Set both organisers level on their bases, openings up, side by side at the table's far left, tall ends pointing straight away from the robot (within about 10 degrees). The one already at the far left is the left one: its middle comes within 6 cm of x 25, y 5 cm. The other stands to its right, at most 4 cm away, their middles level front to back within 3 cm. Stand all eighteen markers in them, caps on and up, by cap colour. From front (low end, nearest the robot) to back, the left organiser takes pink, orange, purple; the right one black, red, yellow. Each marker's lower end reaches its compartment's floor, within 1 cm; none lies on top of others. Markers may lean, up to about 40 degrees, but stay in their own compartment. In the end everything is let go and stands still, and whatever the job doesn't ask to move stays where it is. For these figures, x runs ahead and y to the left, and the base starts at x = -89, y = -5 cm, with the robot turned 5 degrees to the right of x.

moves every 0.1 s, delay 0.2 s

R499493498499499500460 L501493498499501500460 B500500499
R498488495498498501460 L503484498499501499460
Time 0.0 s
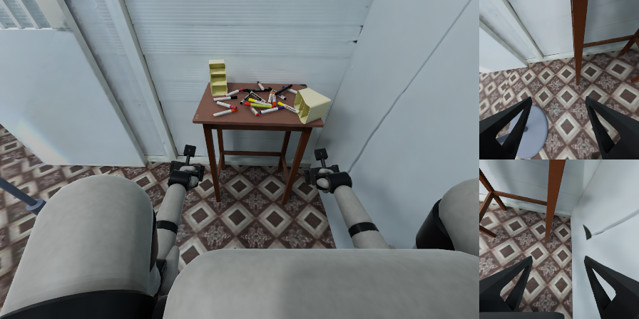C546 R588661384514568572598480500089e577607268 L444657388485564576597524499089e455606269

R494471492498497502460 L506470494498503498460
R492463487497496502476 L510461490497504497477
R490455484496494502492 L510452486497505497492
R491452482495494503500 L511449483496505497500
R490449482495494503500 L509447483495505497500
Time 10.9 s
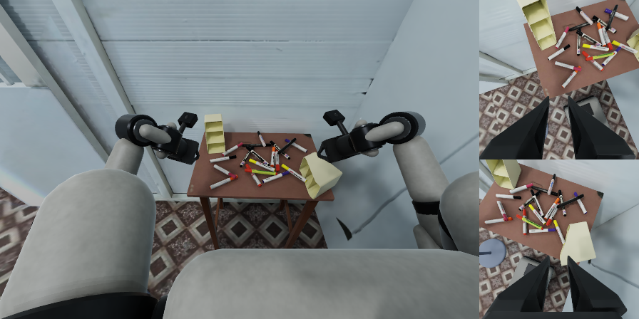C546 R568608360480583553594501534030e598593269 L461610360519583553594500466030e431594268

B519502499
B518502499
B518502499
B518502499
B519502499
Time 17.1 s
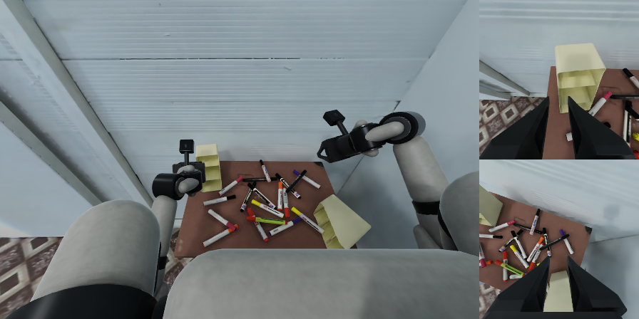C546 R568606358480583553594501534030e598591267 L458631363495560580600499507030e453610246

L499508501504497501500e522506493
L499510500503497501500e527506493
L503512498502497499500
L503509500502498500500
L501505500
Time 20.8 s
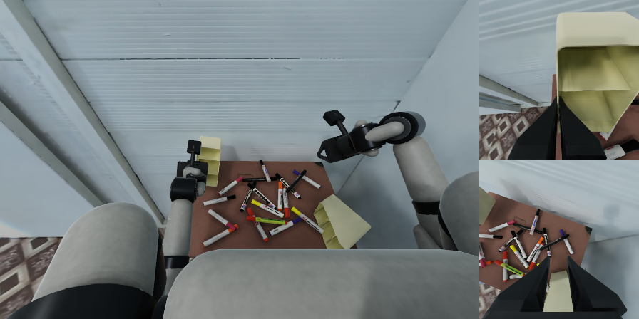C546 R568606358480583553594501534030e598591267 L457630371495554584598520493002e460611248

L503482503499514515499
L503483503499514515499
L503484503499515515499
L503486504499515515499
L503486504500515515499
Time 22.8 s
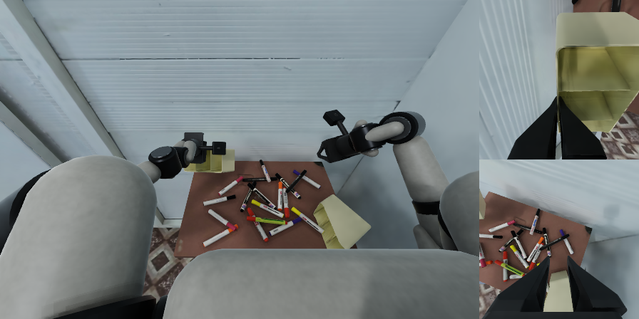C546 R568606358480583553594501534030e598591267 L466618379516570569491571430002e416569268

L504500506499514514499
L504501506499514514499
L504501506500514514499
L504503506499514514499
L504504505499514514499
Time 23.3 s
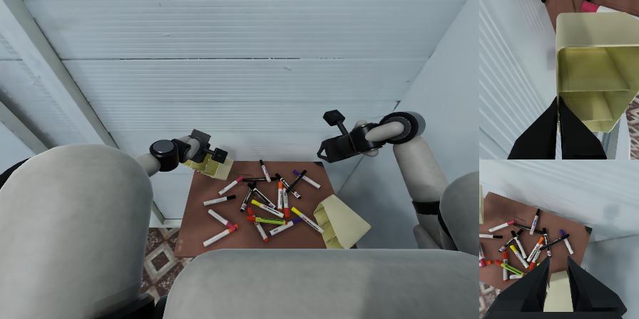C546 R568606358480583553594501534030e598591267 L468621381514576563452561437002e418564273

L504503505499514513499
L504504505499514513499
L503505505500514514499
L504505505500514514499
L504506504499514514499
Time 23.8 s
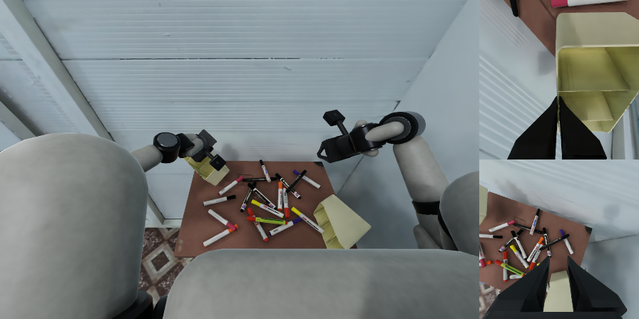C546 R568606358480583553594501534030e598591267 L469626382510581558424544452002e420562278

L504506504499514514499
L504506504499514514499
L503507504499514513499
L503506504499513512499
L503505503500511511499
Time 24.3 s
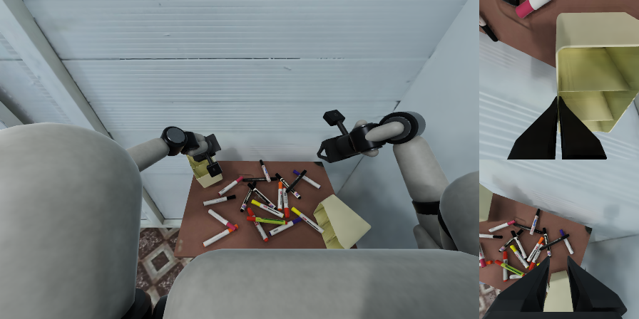C546 R568606358480583553594501534030e598591267 L470631383502584554406520472002e424561284

L505502502500509508499
L504503502500509507499
L502504502500510508499
L503503501500508506499
L504501501500506504499
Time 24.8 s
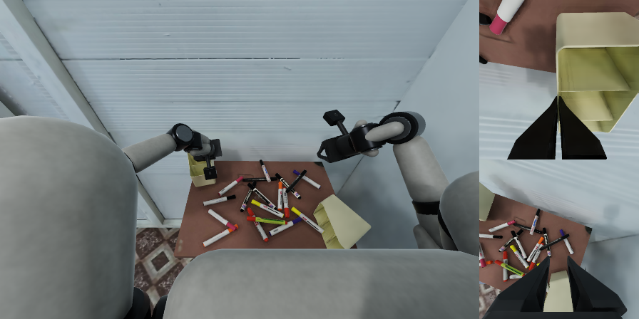C546 R568606358480583553594501534030e598591267 L470635383497585552401504487002e428561288

L503501502500505503499
L502500501500503502499
L503499500
L503498500
L502498500
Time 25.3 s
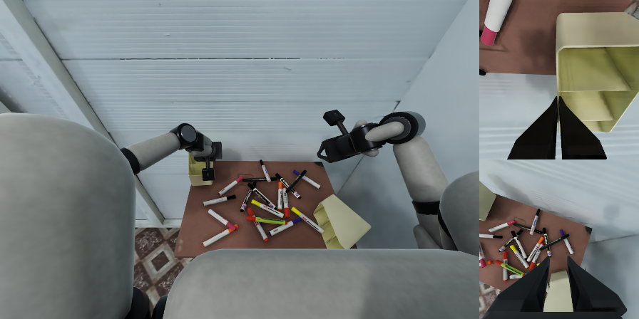C546 R568606358480583553594501534030e598591267 L470636384495585552400499492002e429561289

L501498500
hold
L502502502499501499499
L502504503
L502508504498501499499
L502510505497501499499
R499499500500498499500 L501508505497501500499
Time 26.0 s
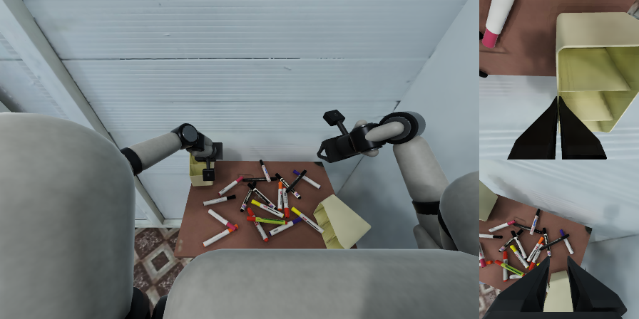C546 R568606358480583553594501534030e599590267 L471638384497586551400500494002e431561290

R499498500500495499500 L503503504498500499499
R497497501501490498500 L502499503499500499516
R496497502501487496500 L501499501499500499516
R492499501501483494500 L500495498500500499512
R489498503502481494500 L500491496
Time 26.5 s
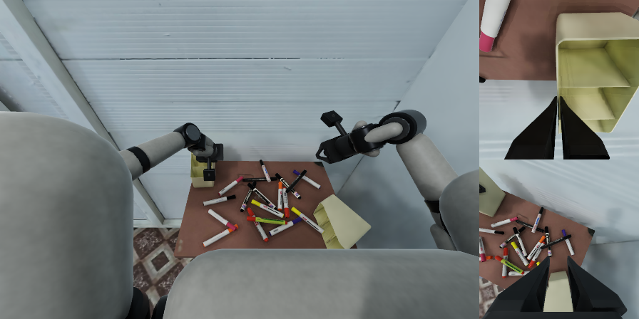C546 R565607358475583549588498548030e607579267 L471640386497588548400499495016e433561292

R486499503502481493500 L499483491499498499500
R483500504502481494500e510457513 L499478487
R479503506501481495500e503467515 L497477488500495497500
R481504508502482494500 L495481489499491495500
R474505510503482495500 L492488491498487492500
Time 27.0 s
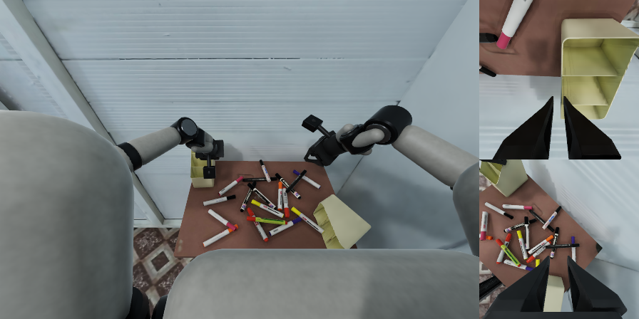C546 R555611358468586540567491573030e614563271 L473632382500588548400504493016e429558290

R466507507502481496500 L493490494498485490500
R466509507501482496500 L491493495497484490500
R467508508502482496500 L491497493496485490500
R477503507501488498500 L493499495498490493500
R477505505501489498500 L492498494498490493500
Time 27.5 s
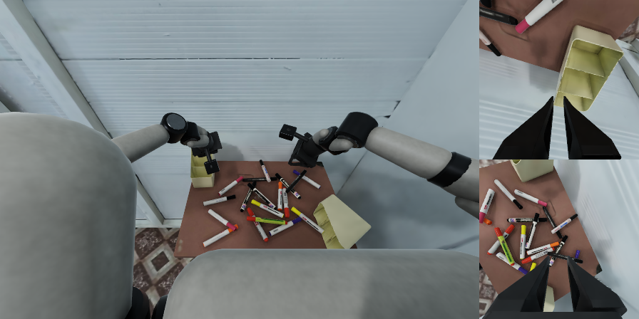C546 R541617361465588532539483590030e609559279 L471625380504589546407520470016e424556285

R472509506501485496500 L493497493497487491500
R475509503500487497500 L492497495497489493500
R473507504501488498500 L490498495498489493514
R472509507502485497500 L490497493497487491514
R478510504500488497500 L491499493497490493507
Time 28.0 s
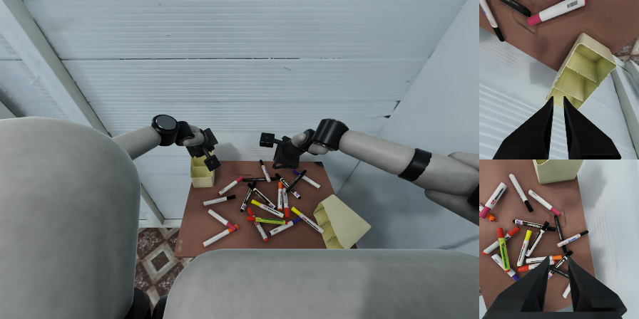C546 R529622363463589525519480596030e601560287 L468623379508589546417531454023e420555281

R473510502500487498500 L489498494498489493500
R471512505501484496500 L489497493497487490500
R478510504500488497500 L490498494497490493500
R475510501500487498500 L488498494498489493500
R473514504501483496500 L490497493498486489500
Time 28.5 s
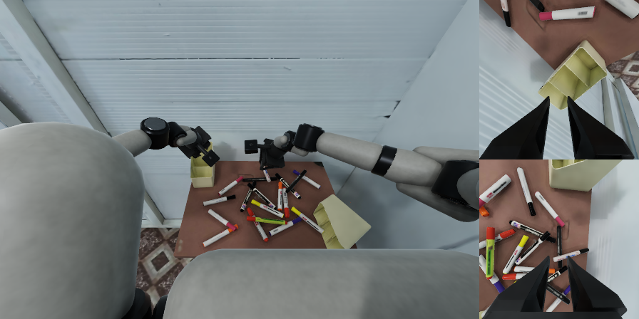C546 R516629364463591517495480598030e592561294 L463621377511589544432539438029e417554277

R482511502500489496500 L491498494498491493500
R477509500500488497500 L488499494498490493500
R476512503501483496500 L488496493498486489500
R476517503500480495500 L484496492497484488500
R476517500500480495500 L482497492497484488500
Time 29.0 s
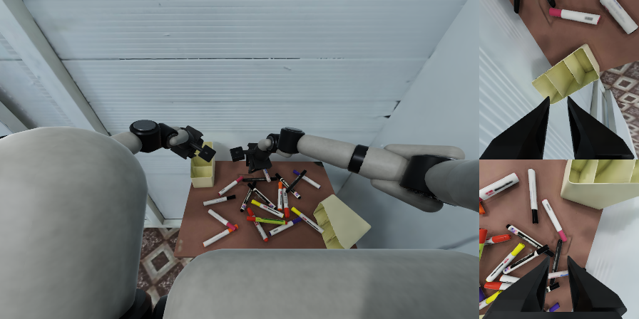C546 R506636367466594510470479593030e582563299 L459618375516588545454547425029e414551273

R480515501500481495500 L483497492498484488500
R483514500500481495500 L483497491497484488500
R488514499500484496500 L483497491497484488500
R491512500500488497500 L482497492498484488500
R495510500500493498500 L482498492497484488500
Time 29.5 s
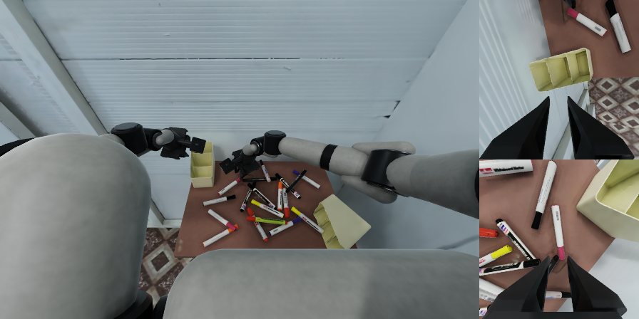C546 R497646367473596500438483576030e568565304 L450615372523585548491551414029e411546267

R497509498500496498500 L482498492497484489500
R499506497 L483497493498484489500
R500503498 L484497493497484488500
L484498493497484488500
L483498493498484489500
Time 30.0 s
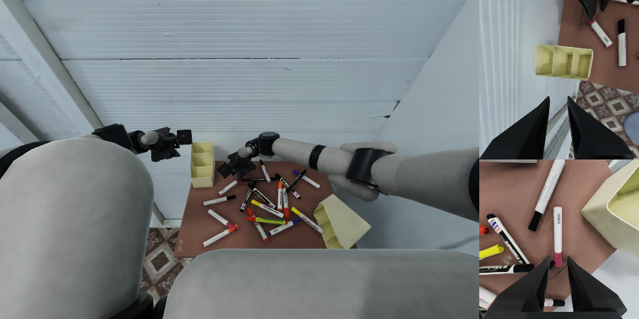C546 R495649367475597499434484573030e563566305 L443613370526582551522547414029e409541264

L483499493497484489500
L483499494497484489500
L485499495497484488500
L484500494497483488500
L485500494497483489500
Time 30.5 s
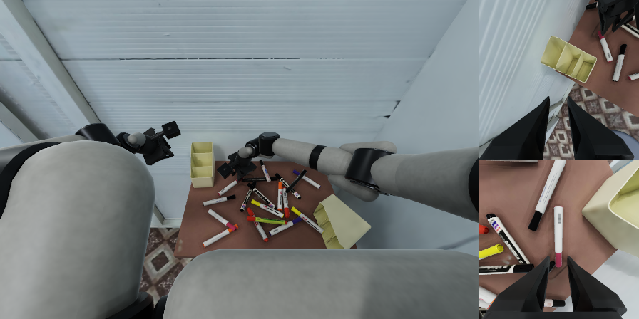C546 R496649367475597499434484573030e563566305 L437611368530577556554535423029e408537261

L488501494497485490500
L491503495497490493500
L491501496498489493500
L491500496498486490500
L493502496498490493500
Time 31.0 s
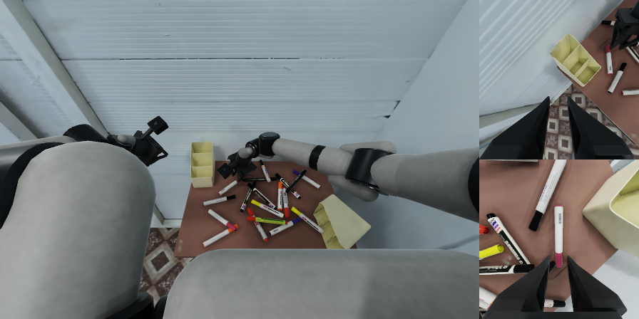C546 R496649367475597499434484573030e563566305 L432611366528574561575523438029e408534260

L494501498498490493500
L494500497497486490500
L494501496497485489500
L494500498498486490500
L496500499499490493500
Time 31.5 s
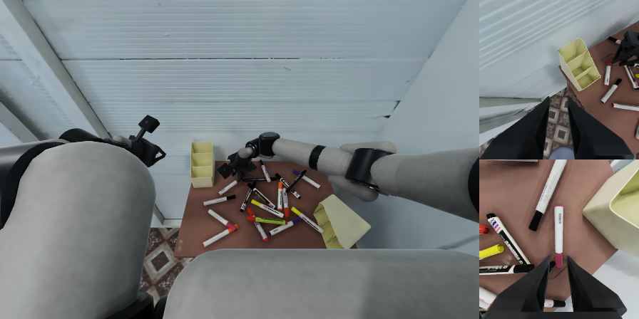C546 R496649367475597499434484573030e563566305 L430611365527571565590505457029e408533259

L497500498499494496500
L497500498499497498500
L497500499
L498500499
hold
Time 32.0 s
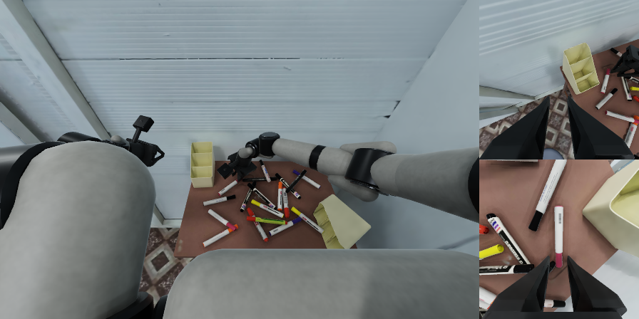C546 R496649367475597499434484573030e563566305 L429611365526571566593500464029e408533259

hold
hold
R497508500
R494517500
R492521499
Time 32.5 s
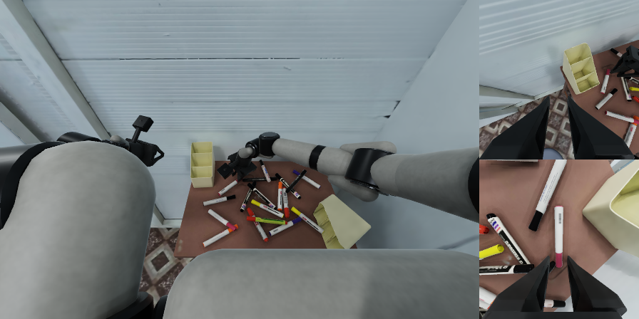C546 R496651368476597498433485573030e561567305 L429611365526571566593500464029e408532259

R490518499
R492510500
R493505500
R496500502501500502470
R498498502501500501470
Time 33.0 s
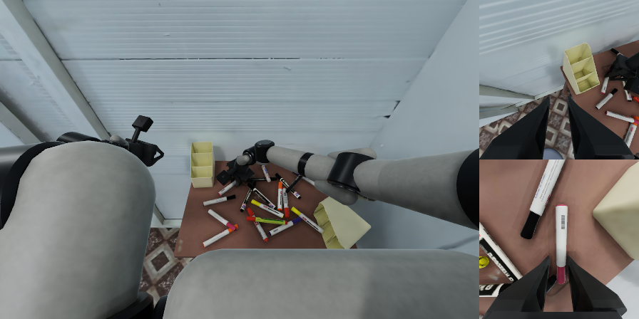C546 R494659367476597497433486573030e555569305 L429611365526571566593500464029e408532259

R499498502501500501485
R499498502501500501486
R499499502501500501486
R499498502501500501486
R499493501
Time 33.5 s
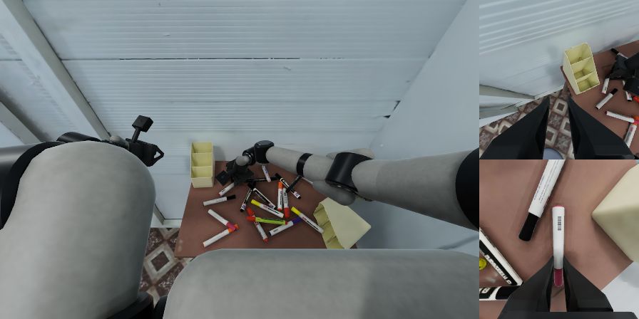C546 R493659367475597498433485572015e555569305 L429611365526571566593500464029e408532259

R499487501
R497478501505497499490
R502474504509495496490
R500475504512492496490
R498477505514491496490
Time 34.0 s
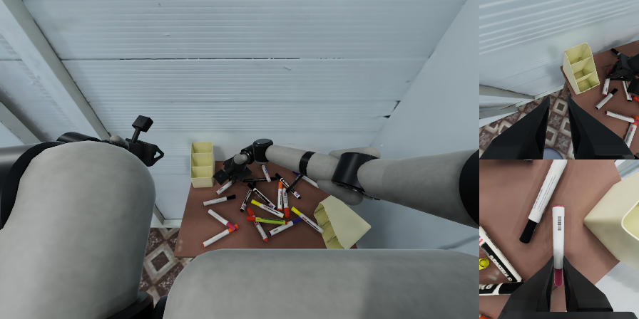C546 R491653366476597502429481568015e558567305 L429611365526571566593500464029e408532259

R495478504516490495490
R492477505517490495490
R488475505517490496490
R486475504517490496490
R484475504517489496490
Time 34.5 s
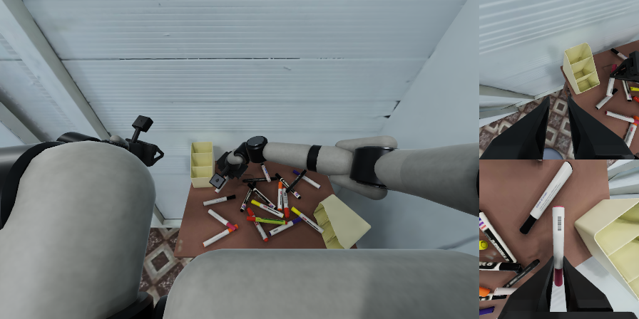C546 R486642366481595526416471545015e563562305 L429611365526571566593500464029e408532259

R481475503517489496490
R479474504517489496490
R477474503517489496490
R472473502517489497490
R472474501517488497490
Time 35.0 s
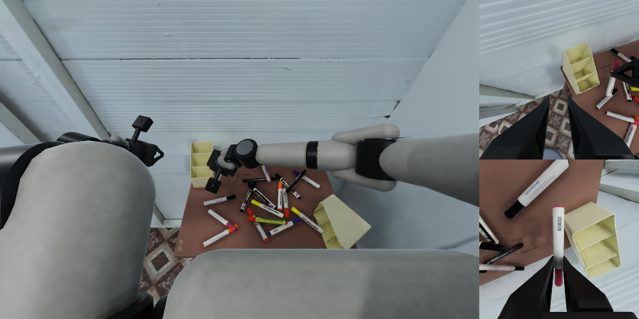C546 R478633367483586549407470519015e561556306 L429611365526571566593500464029e408532259

R473476501517488497490
R474477502517489496490
R474478502516489496490
R474479503516489497490
R479482506517489496490
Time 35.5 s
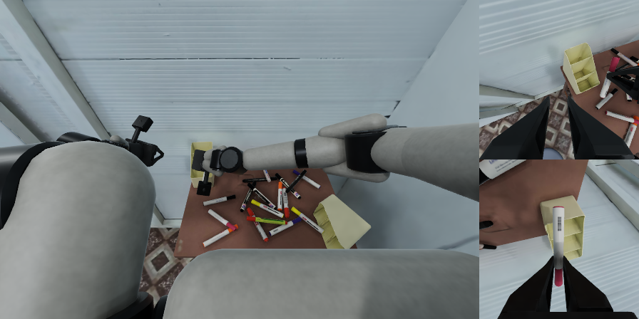C546 R465624366476571566404475491015e555553307 L429611365526571566593500464029e408532259

R481485506517489496490
R488489504510494498490
R489490505510494498490
R489490506513492497490
R490493504510494498490
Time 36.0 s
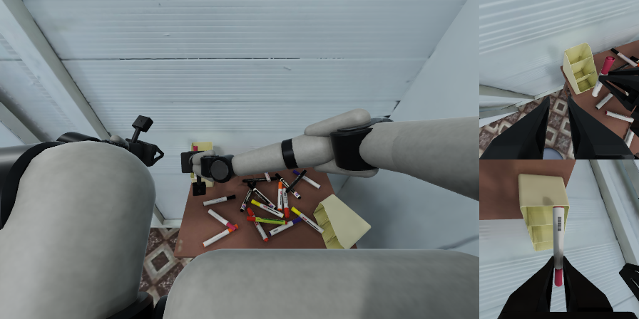C546 R458620368469558576405484474015e550551307 L429611365526571566593500464029e408532259

R490493504510494498490
R491493505511493498490
R493496505510493498490
R494496506511492498490
R493498506512492497490
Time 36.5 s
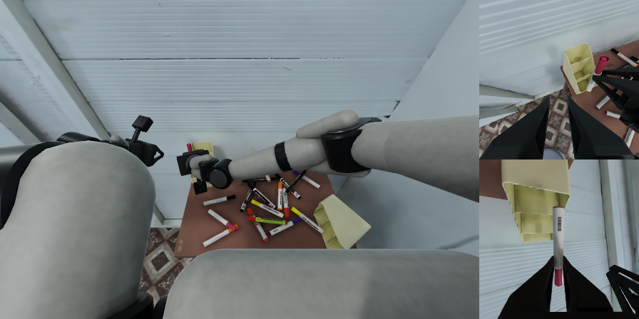C546 R454619370461543581409496459015e546551307 L429611365526571566593500464029e408532259

R495499503508495498490
R496498501505497500490
R496498501505496500490
R499499502503497500490
hold
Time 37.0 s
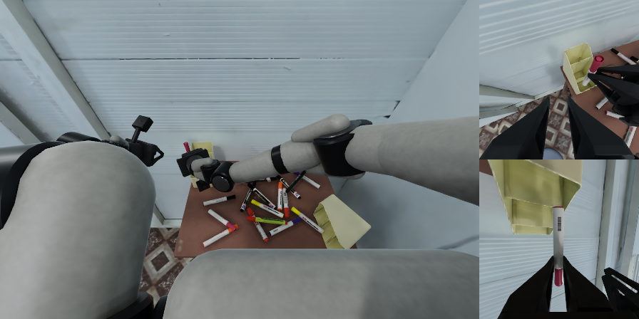C546 R452619371456535583413505452015e543552306 L429611365526571566593500464029e408532259

R499497500
R499497500
R500497500
R500498500
hold
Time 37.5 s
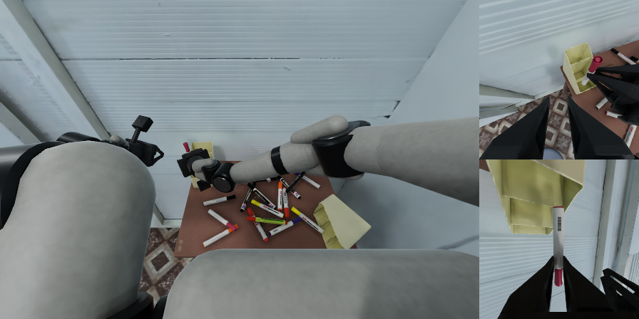C546 R452619372455534583413505451015e543553306 L429611365526571566593500464029e408532259

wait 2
R500505500
R499511500
R499525499
R498533497
R498524496
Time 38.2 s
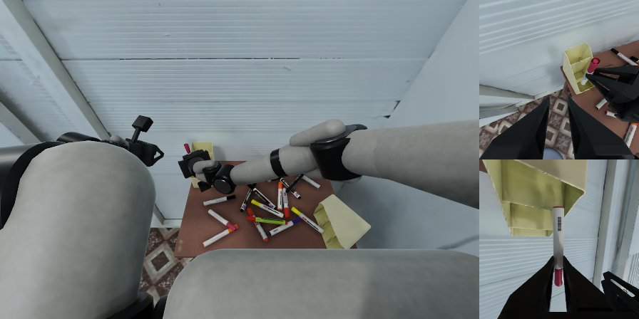C546 R453625372455534583413505451015e541557304 L429611365526571566593500464029e408532259

R497520497
R496521500
R498520499
R499514497
R497503498500501501514
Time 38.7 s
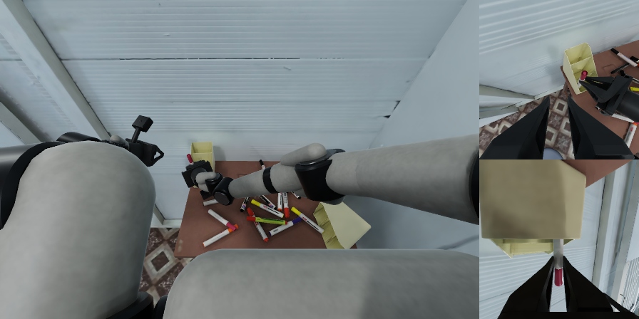C546 R453637372455535583413506451015e537564301 L429611365526571566593500464029e408532259

R498499499500501500509
R499499500500501500507
hold
hold
hold
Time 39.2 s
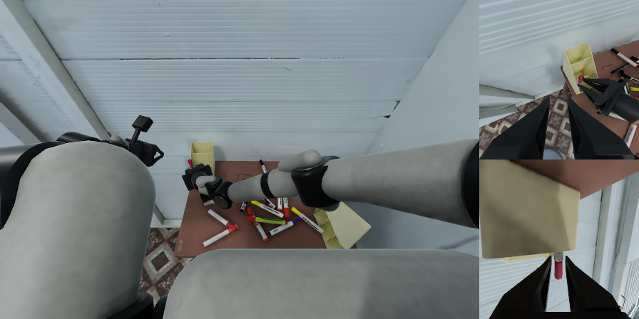C546 R452637371455534582413505450023e536566300 L429611365526571566593500464029e408532259

R501495502
R500490502
R498482502499501501500
R497475504499501502500
R501477505497505504500
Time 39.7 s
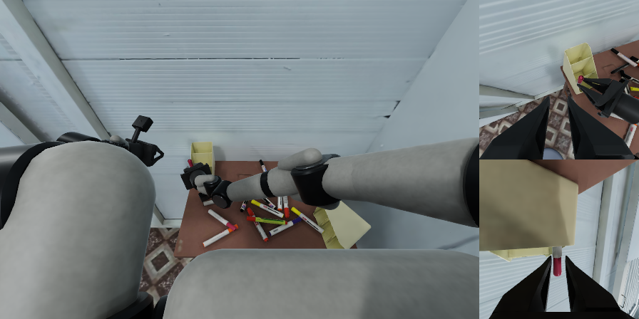C546 R449632371454533582413502451023e536564301 L429611365526571566593500464029e408532259

R504481506495508507500
R505488502494510511500
R507491502493512513500
R509495501492512513500
R510497499492512513500
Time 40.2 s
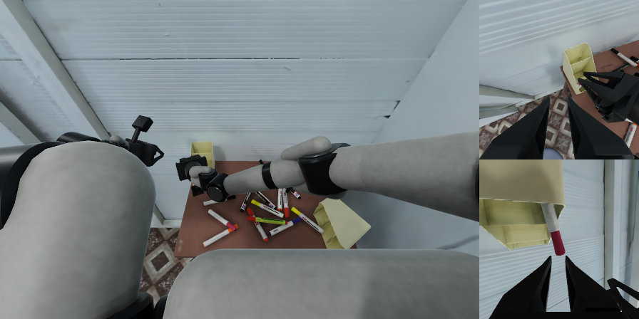C546 R451624373462534586408484465023e540562303 L429611365526571566593500464029e408532259

R512496499492513514500
R514496498491512514500
R516497498491512514500
R519497500491512514500
R521498499491512514507
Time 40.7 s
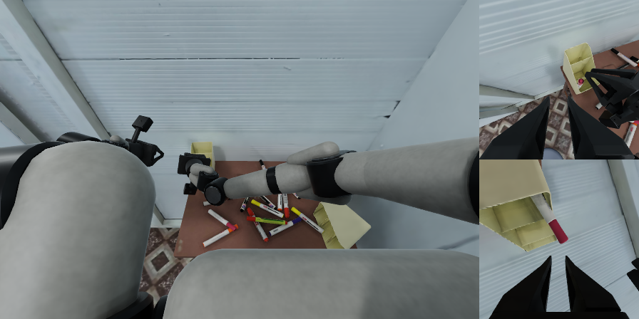C546 R456621372471537588410457489023e545566303 L429611365526571566593500464029e408532259

R522497499492512514507
R524499498491512514500
R525499498491512514500
R528498498491511514500
R530499498491511514500
